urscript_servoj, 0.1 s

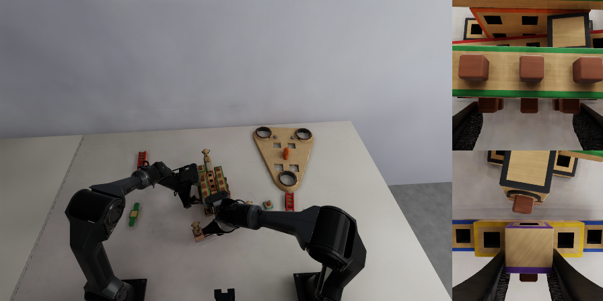R joints 60 103 -60 -10 46 48, 200 -20 83, 20 9 -98, 34 -94 -2, 31. L joints -19 113 -63 -45 39 95, 345 88 67, 11 -50 -86, -98 -19 -2, 77. Camera -96 -35 887, 62 0 -79, -3 -100 -3
servoj([1.0500, 1.7895, -1.0540, -0.1787, 0.8062, 0.8292]) # right
rq_move(176) # right
servoj([-0.3261, 1.9657, -1.0950, -0.7898, 0.6746, 1.6531]) # left
rq_move(58) # left

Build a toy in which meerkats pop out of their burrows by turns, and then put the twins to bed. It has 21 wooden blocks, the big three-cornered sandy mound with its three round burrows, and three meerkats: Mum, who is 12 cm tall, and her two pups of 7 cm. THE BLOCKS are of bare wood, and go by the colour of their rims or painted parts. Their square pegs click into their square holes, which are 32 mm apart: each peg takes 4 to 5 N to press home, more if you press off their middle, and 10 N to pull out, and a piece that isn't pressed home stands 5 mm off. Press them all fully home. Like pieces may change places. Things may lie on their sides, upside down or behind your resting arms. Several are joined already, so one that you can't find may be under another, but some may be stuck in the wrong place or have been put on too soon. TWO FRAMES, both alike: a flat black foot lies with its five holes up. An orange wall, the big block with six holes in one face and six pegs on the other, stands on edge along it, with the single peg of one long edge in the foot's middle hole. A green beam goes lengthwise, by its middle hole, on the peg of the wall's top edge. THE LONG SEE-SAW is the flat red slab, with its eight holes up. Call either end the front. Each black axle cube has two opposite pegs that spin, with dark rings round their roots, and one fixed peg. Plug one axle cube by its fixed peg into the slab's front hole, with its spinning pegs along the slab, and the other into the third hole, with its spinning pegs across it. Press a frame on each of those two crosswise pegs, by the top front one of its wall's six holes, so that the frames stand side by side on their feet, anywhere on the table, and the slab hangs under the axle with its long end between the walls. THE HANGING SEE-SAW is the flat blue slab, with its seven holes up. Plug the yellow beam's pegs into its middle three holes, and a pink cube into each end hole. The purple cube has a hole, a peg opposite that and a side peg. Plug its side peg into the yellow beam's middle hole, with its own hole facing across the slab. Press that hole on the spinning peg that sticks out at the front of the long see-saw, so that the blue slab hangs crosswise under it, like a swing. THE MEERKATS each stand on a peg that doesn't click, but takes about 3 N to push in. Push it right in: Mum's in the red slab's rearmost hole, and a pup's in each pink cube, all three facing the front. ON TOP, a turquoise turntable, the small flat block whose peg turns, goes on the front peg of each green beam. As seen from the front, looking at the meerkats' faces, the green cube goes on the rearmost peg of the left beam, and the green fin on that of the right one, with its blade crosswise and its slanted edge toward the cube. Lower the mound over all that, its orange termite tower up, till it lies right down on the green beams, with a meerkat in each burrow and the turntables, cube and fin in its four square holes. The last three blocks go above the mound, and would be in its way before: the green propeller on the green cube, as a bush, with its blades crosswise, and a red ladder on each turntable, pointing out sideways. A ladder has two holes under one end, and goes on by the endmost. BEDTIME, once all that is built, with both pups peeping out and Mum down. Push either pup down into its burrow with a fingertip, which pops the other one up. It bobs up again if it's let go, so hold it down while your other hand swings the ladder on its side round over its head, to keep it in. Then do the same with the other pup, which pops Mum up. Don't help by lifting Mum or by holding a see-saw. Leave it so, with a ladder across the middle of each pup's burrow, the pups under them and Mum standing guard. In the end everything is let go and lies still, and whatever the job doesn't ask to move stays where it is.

servoj([1.0512, 1.7959, -1.0563, -0.1862, 0.7960, 0.8428]) # right
rq_move(255) # right
servoj([-0.3249, 1.9665, -1.0950, -0.7917, 0.6756, 1.6562]) # left
rq_move(164) # left
